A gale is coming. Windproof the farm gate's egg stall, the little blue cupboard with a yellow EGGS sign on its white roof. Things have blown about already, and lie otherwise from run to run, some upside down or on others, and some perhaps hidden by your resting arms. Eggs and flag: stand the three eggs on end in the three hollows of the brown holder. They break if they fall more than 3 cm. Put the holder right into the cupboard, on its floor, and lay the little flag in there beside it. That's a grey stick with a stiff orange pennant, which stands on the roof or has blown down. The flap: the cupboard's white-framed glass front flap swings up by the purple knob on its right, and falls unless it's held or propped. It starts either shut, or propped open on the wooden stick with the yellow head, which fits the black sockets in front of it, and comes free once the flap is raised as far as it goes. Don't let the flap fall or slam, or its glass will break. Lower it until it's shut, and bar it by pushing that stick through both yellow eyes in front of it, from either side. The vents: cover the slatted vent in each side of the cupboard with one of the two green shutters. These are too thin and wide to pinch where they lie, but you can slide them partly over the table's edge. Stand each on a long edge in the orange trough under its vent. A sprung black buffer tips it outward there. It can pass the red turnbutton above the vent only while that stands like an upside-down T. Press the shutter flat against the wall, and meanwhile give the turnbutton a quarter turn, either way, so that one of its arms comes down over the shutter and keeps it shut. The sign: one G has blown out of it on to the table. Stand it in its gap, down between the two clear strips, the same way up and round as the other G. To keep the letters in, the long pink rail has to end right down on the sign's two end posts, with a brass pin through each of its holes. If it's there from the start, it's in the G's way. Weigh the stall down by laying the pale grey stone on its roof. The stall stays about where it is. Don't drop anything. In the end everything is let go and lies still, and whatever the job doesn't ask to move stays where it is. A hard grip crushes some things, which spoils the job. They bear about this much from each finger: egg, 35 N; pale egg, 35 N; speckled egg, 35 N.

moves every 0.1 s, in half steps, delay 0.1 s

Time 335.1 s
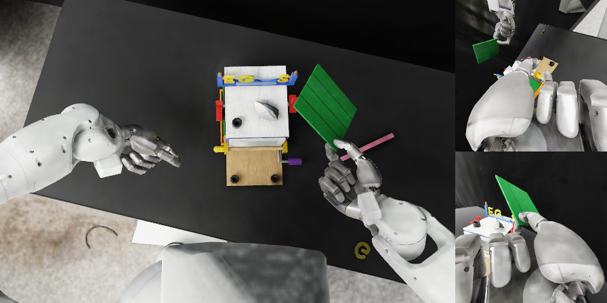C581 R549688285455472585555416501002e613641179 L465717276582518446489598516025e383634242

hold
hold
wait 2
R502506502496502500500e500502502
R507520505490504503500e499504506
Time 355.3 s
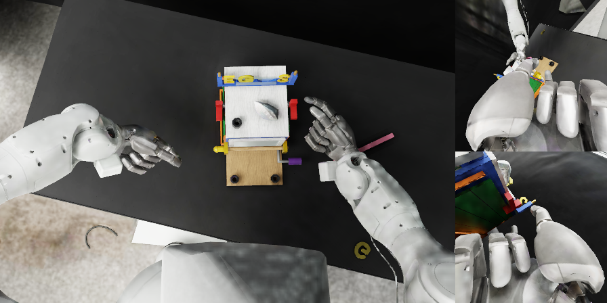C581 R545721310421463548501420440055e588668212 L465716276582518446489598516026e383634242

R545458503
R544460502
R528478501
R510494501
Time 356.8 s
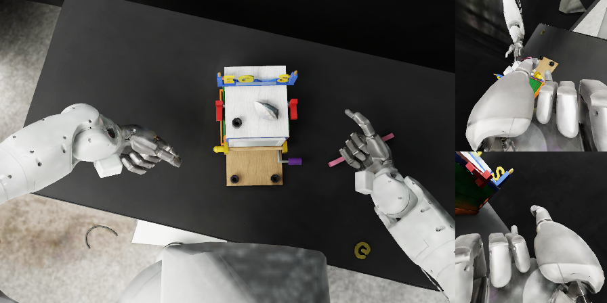C581 R571720302438475574501405469055e604656196 L465716276582518446489598516026e383634242

R563540393439532532500e539452414
R542534377437528537500e531448412
R519524369438526543500e523446413
R497508376444524544500e514448420
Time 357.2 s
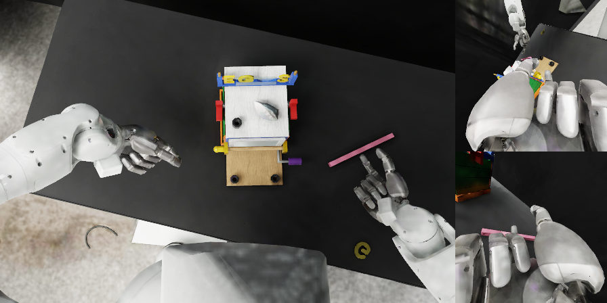C581 R582728278460502592526404513055e612646179 L465716276582518446489598516026e383634242

R480496385452518541500e507454429
R474488404461514536500e502460439
R477488428471512527500e500470456
R484492459484506516500e500482476
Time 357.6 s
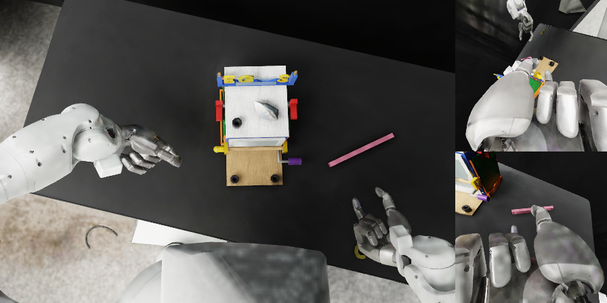C581 R577726255469522592555425537055e613637165 L465716276582518446489598516026e383634242

R494498484494502505500e499494492
R500500496
hold
hold
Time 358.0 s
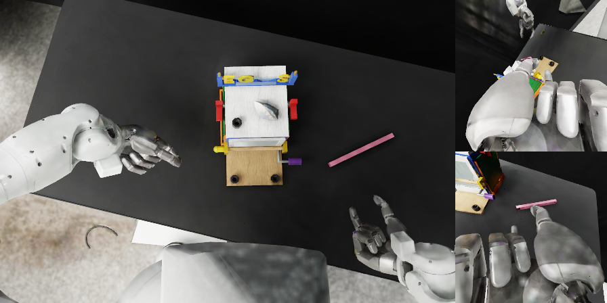C581 R576726252469525592559430539055e613635162 L465716276582518446489598516026e383634242

hold
R502504498498502500500e500500500
R509510493494508505500e500500500
R519516486487514507500e500498498
R524522479481520510500e500498496
R529528473477526512500e500498496
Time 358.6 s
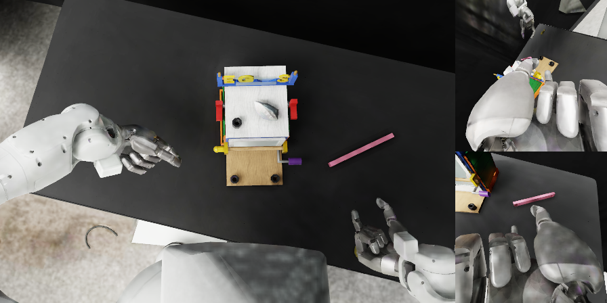C581 R579728250476531592566435539055e613635161 L465716276582518446489598516026e383634242

R531532465473530515500e499496494
R532534459472532517500e499496494
R531534453470534519500e499496492
R527534451468536521500e499496492
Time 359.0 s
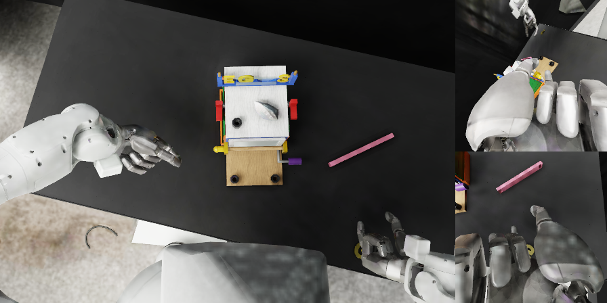C581 R586735242493547588582452533055e613634160 L465716276582518446489598516026e383634242

R523530449468536521500e499498492
R517524452470536523500e499496492
R513520454472534523500e499498492
R510516457476530523500e499498492
